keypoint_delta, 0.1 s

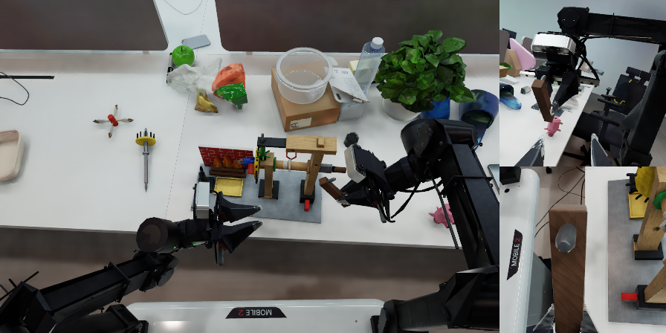R 169 632 271, -78 62 -7, 6 20 98, 16. L -13 587 213, 96 -25 16, 8 -32 -94, 31. Camera 863, -4 88 48, 100 4 0

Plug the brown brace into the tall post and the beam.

R475494489488482506485477475 L499500501501498497500502505
